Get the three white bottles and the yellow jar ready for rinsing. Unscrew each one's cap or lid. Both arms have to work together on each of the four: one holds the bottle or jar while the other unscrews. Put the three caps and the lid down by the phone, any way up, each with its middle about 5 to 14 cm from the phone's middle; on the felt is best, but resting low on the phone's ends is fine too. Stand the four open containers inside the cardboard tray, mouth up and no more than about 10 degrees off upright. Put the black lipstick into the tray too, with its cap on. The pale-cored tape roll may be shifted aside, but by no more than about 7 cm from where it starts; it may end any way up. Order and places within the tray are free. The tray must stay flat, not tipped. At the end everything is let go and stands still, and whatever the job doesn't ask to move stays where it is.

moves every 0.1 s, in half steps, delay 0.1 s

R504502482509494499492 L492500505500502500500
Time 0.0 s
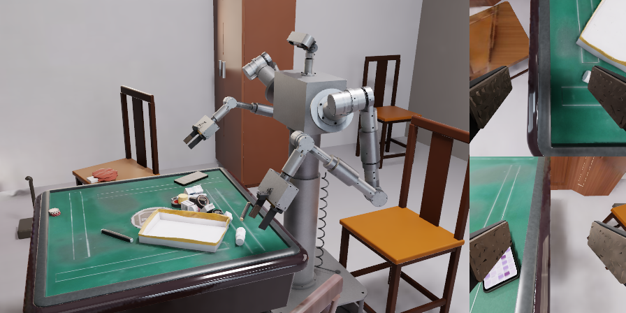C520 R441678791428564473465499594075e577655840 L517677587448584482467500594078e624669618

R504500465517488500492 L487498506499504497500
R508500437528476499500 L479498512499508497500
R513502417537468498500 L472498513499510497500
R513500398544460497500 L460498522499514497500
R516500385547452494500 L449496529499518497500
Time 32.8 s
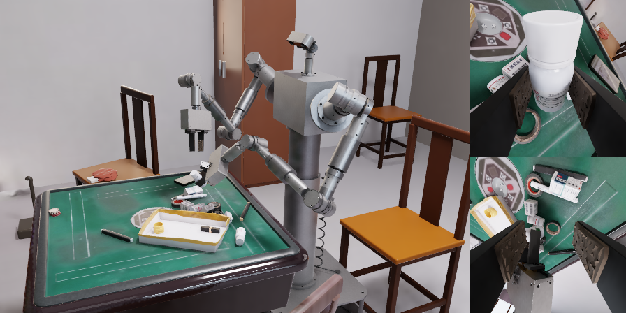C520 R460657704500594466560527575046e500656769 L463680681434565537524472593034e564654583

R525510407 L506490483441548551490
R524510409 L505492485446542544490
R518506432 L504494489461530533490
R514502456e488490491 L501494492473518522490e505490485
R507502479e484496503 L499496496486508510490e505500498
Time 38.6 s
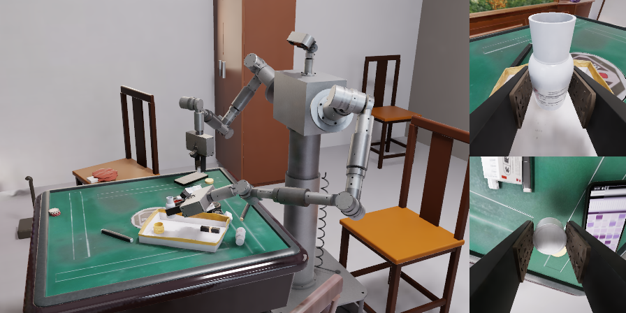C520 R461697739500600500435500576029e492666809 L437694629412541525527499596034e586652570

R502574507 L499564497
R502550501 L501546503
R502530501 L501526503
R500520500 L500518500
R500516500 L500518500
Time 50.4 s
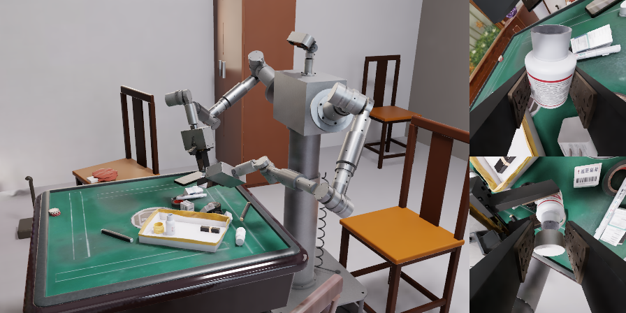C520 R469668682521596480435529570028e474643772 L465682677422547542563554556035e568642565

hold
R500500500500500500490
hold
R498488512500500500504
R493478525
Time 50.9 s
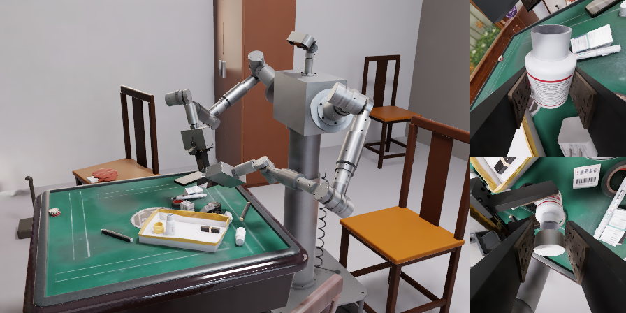C520 R469668683521596480435529570028e474644774 L465682677422547542563554556035e569642565

R486480544503516497490 L495500485505496498490
R478486560505534493490 L489502471510490497490
R468516576507564488504e531552543 L481506440519482494490
R463542586511590483500e553568553 L475508417528476493490
R462554588513600477490 L469512397533472491490
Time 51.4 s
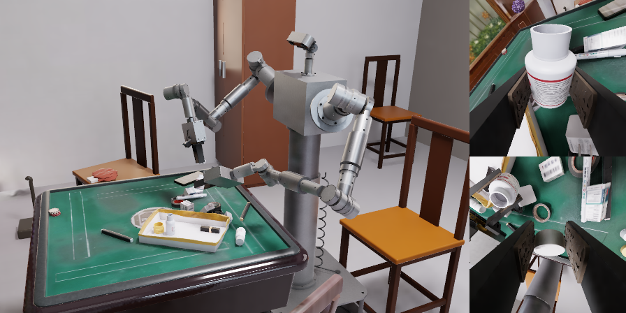C520 R462668700519595476478528593029e479651783 L461681666419544539557543570035e577644564

R460558588511602474490 L467514386538470490490
R462560588509600474504 L464512381539468493490
R462560588509600474500 L465514383539468493490
R463562586508598471490 L470522396536472494490
R463566585507598469490 L474528408532476494490
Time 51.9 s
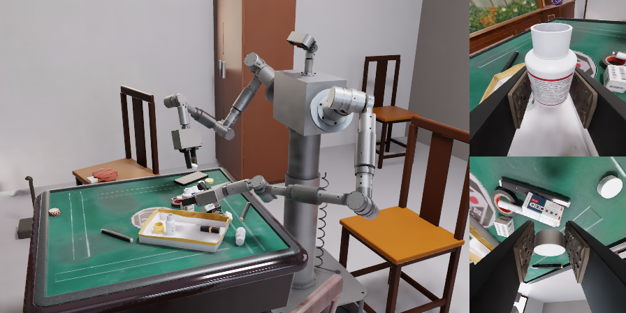C520 R451683724515593468571512569028e495664795 L450685635412537529535510593035e595650567

R473578565506574477504 L483552441520486497490
R483588547504550484500 L492574469511492500490e528546559
R494582523502526490490e550514508 L498576489507496498490e523544561
R500574506e537510503 L501568498
R503550499500500500504 L501546503
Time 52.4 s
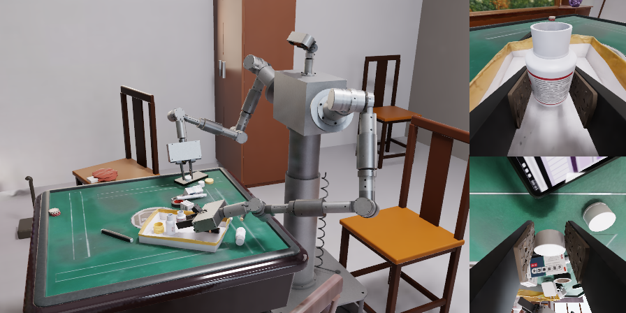C520 R446705734513593465594500534028e509670801 L448703626410536526527498596035e602659578

R501530503 L501526503
R500522500500500500490 L500518500
R500518500 L500518500
R502510501500498500504 L500510500
hold
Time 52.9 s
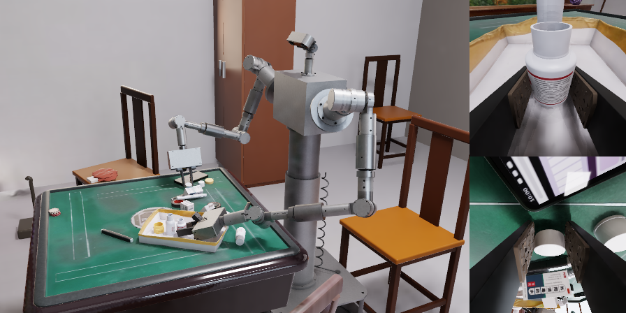C520 R446710734513593465594500534029e511671801 L448707626410536526527498596035e602661582

R500500500500500500490
hold
R500500500500500500516 L500500500500500500514
R500500500500500500516 L500500500500500500513
R500500500500500500505
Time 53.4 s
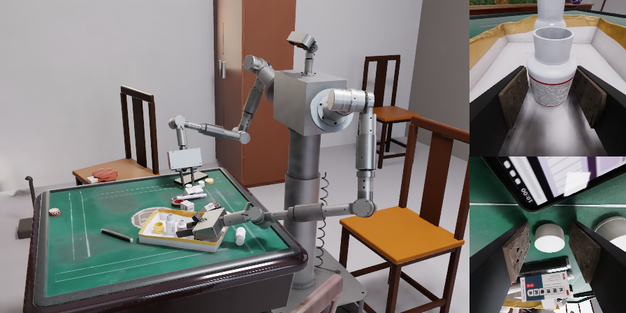C520 R446710734513593465594500534044e511671801 L448707626410536526527498596048e603661582

hold
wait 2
R500486500 L514490497
R500470500 L528478493
R501444498 L548458485496500494500
R501424498 L562444480494502487500
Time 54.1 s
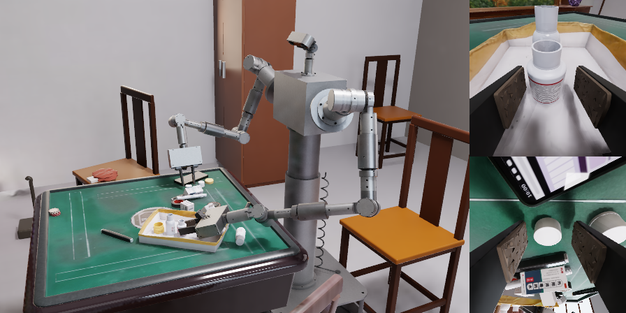C520 R447704734513593465594499534044e509670800 L453701625411537526527498596048e603653574

R505406485498490506500 L561430479490504469500
R512396472498482512500 L558420480485506454500
R520398456498474518500 L561430477507494445500
R527406444496466522500 L562446476531476439500
R530408441498462525500 L562470480546458436500e476416466
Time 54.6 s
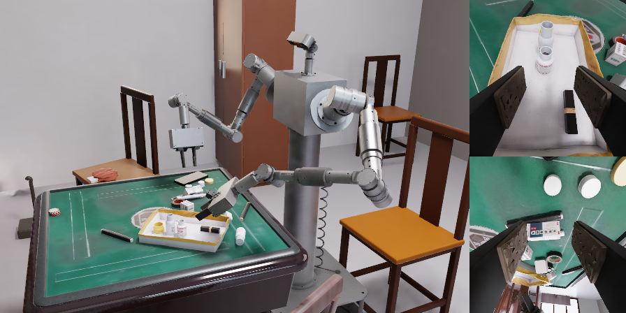C520 R452676724508594466583513554044e498665791 L473684620438574527511474596048e592619544

R532408439499460525500 L560488481557444436500e500466487
R529420444498466523500 L564500487557436431500
R523430453500470519500e473470452 L562502486550434427500
R516450467500478513500 L562500488539432427500
R511468476499488508500 L562500486531430426500e483516507
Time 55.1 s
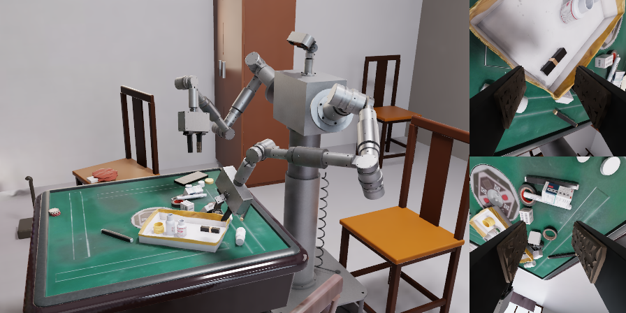C520 R458658712501594465562526574044e491659783 L490685616472588537437454562048e589611541

R506486489501494504500 L560502487524430428500e480520508
R501496496 L557504489517430430500
L544512490509446446500
L532522493504462459500
L518532498501480479500
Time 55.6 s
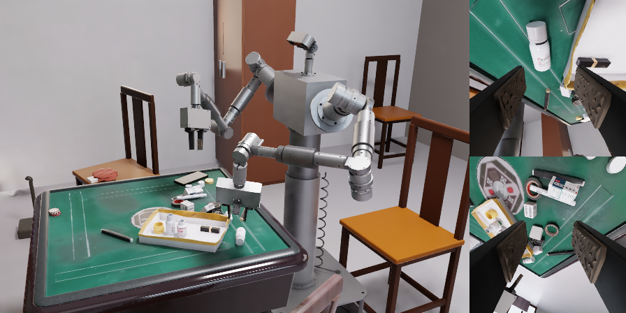C520 R459656711500594465560527575044e490657780 L503688612502591542400499507048e584613542

L502538501
L500522500e504520508
L502506501e502514505
L502500501
hold
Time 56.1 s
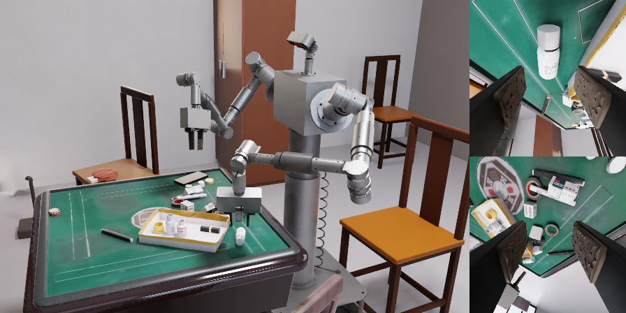C520 R459656711500594465560527575044e490657780 L504692613503591542400500506048e584616544

hold
L501514504
L501528509501502498500
L505546517
L503560522502502501500
L503550520
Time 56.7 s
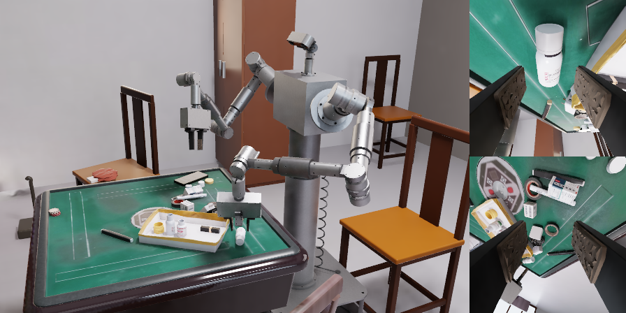C520 R459656711500594465560527575044e490657780 L504701616504591542400500508048e583619545

L505538517
L503530514
L502526513
L500514506e501518509
Le502512505
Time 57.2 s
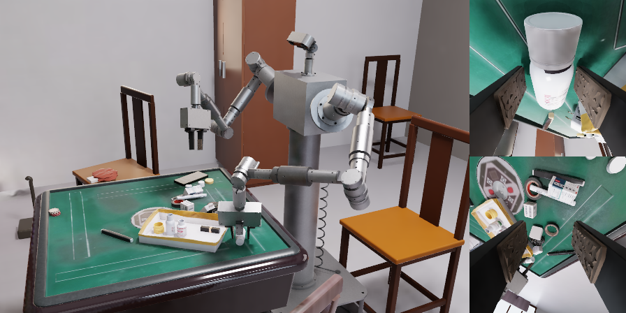C520 R459656711500594465560527575044e490657780 L505709619504590543400500508048e582624548

hold
hold
hold
L500500500498500499476
L500500500500500500476
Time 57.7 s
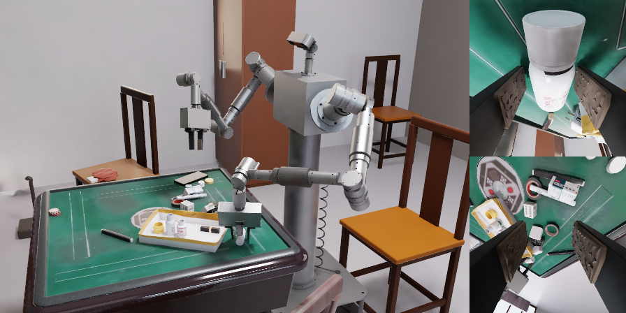C520 R459656711500594465560527575044e490657780 L505709619504591542400500508034e583625548

L500500500500500500490
L500500500500500500490
L500500500500500500490
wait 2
L501484498
L499466496
L498438495
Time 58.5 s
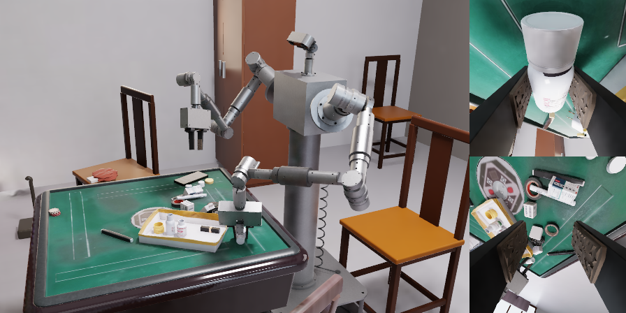C520 R459656711500594466560527575044e490657780 L505704619504590543400501508034e583623547

L496418492499502502490
L484424509500518517490
L473436528502532530490
L461458554498550548490e499520508
L450478573494564564490e498536516
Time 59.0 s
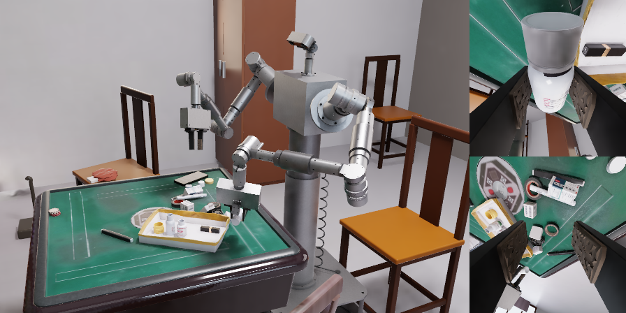C520 R459656711500594466560527575044e490657780 L497687626490590542412472539034e582621546

L448484585490568569490
L446484585484568573490
L446484585478568573490
L446486585472566573490
R504502484 L445486587463562574490e470544536
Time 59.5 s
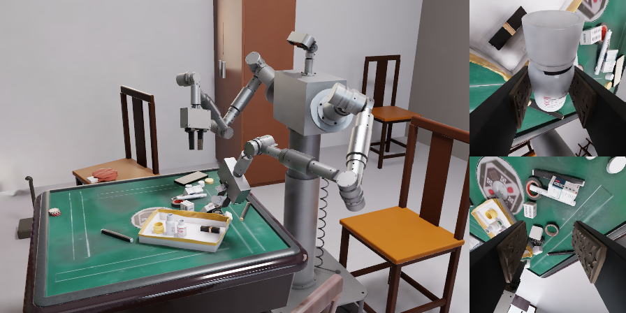C520 R459656711500594466560527575044e490657779 L484684647460582542478447582034e577628551

R509504469 L445484587457558572490e466548541
R515506440 L446482591452556570490
R522508414 L447482589447554570490
R525508407 L449482582449548560490
R525510407 L455486571449538552490
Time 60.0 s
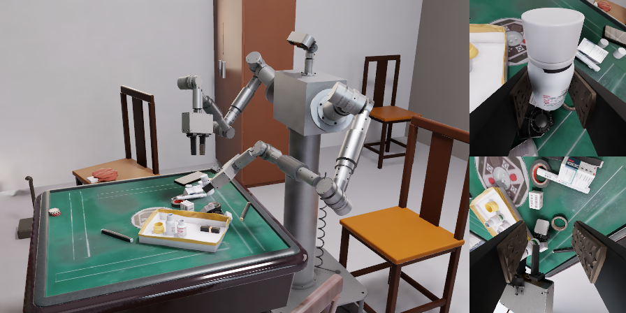C520 R463658694501594466560527575044e492655773 L469680670432564536547499588034e566636561

R518508432 L468488554463526538490e460520541
R514504456 L480492537475518523490e475516529
R506502479 L491496518488508510490
R502500494 L499498504
hold
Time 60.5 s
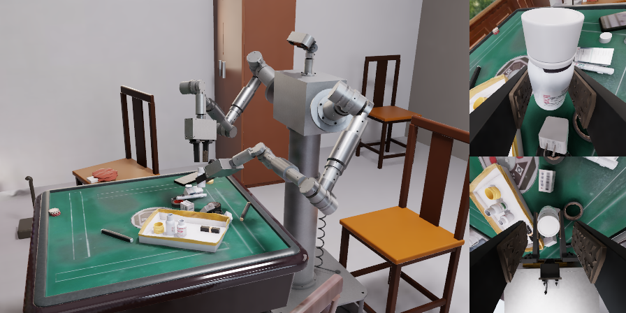C520 R466660683501594466560527576044e494652767 L464678678425556534556528578034e558639568

hold
R499508496501500503500
R501518492
R500530487501502503500
R501538485
R500532487
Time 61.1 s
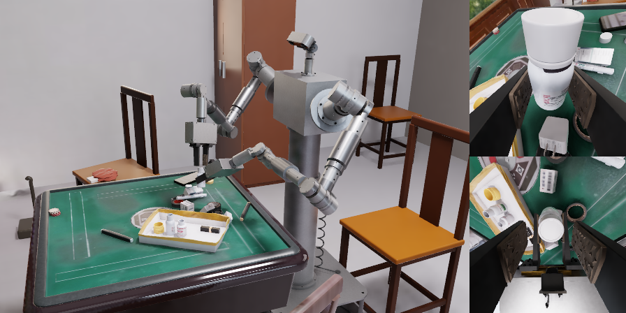C520 R466665680498594466560528575044e495653767 L464678678425556534556528578034e558639568

R499524491
R499512496
hold
hold
hold
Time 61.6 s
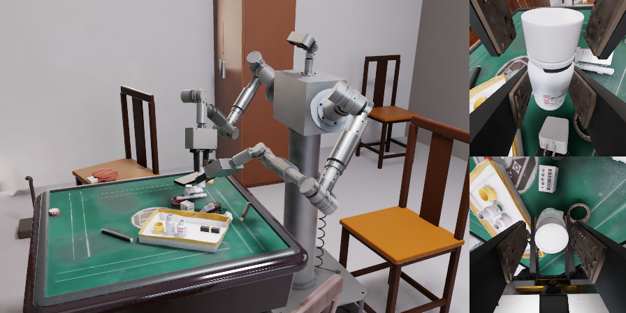C520 R466668679498594467560528575044e497654768 L464678678425556534556528578034e558639568

R501500503499500502477
R501500503499500502477
R502502501500500500493
R502500501500500500493
R499498502502454518493
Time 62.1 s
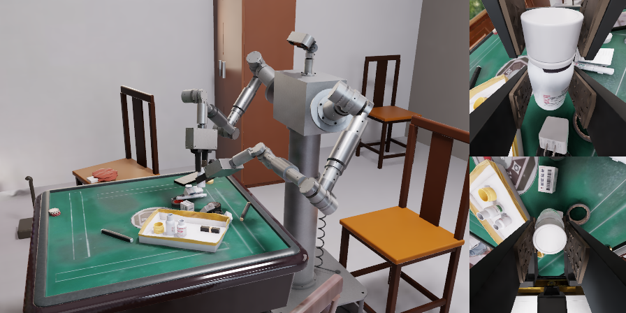C520 R466669680498594467553529580029e493654770 L464678678425556534556528578034e558639568

R499500502503408533490
R497500501504400537490
R497498501504400537490
R499498504504400536490
R499498502504400536490e466488518
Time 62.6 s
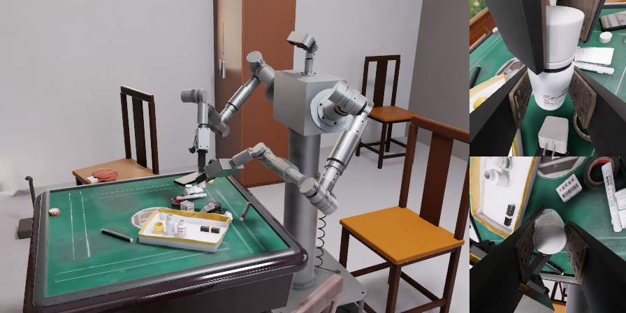C520 R466669680498594467463530588028e483651775 L464678678425556534556528578034e558639568

R497498501502398537490e471488515
R499500502502400535490
R499500502504400536490
R499498502504398537490
R499494504501446522490e492496505
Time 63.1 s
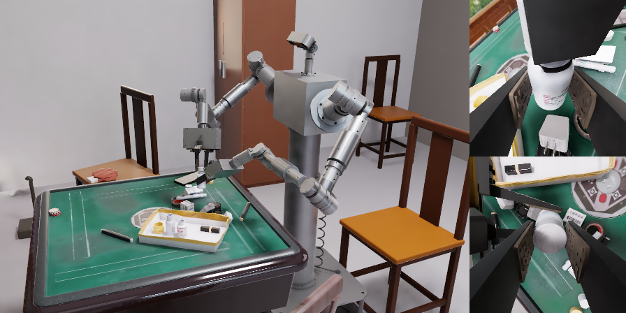C520 R466668680498594467401502512028e474647779 L464679677425557533556528578034e558639568

R500490506499492504490e517510493
R504484508
R503476510
R502476511
R501474509e512500485
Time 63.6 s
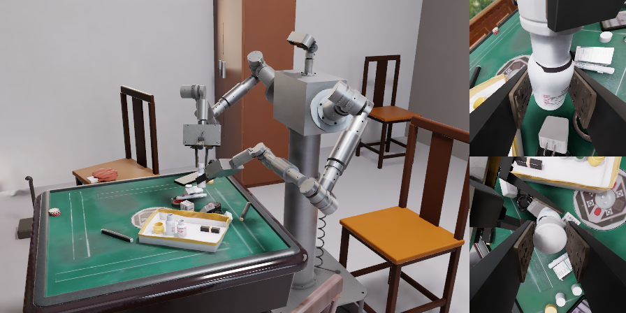C520 R466663682497594467400500509028e473646779 L464678677425556534556528578034e558639568

R501486504e514504486
R504498501
hold
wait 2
R500490513
R496480524
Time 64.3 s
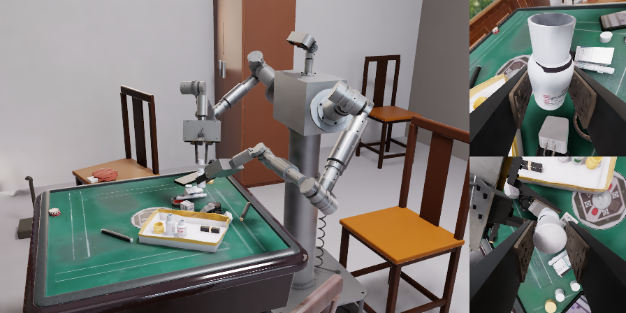C520 R466660683497594467400500508028e474646778 L464678677425556534556528578034e559639567

R486480540503504499490 L497504484502498501490
R477482553505508498490e500506513 L496504469506494500490
R459512568508518495490e506518525 L496510439511488500490
R446540580512528490490 L494514415513486500490
R439556587515530488490 L494518394515482501490
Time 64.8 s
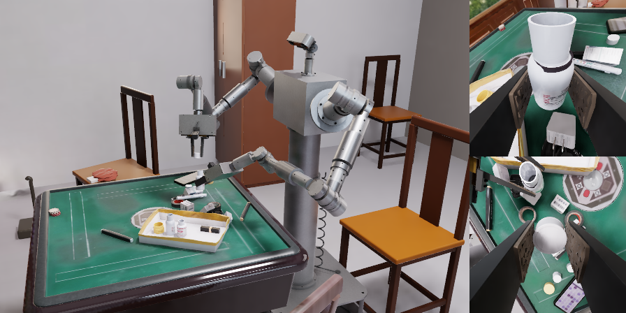C520 R458661699498596473402504521028e473648784 L463679667422553533550522584034e569639563

R437560586516532491490 L492518380518480502490e610504467
R437562588517534493490 L493522376521480501490e613506475
R437560588515534493490 L495524377521480501490
R437560586515534493490 L495526383518482502490
R437560586517532495490 L495528390518484502490
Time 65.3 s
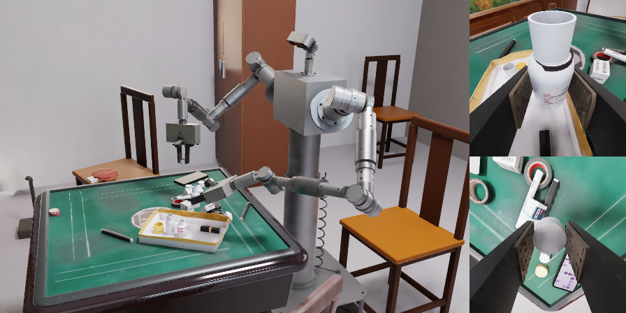C520 R439678724500599490416505554028e473653798 L460684632415544527532504595034e595641558

R440564583516530497490 L498548423513488500490
R442566579516530497490e509512533 L502566454506494500490
R459576555511522498490e519518524 L502568482
R477584534506514500490 L501566496
R491578518503506499490 L500544500
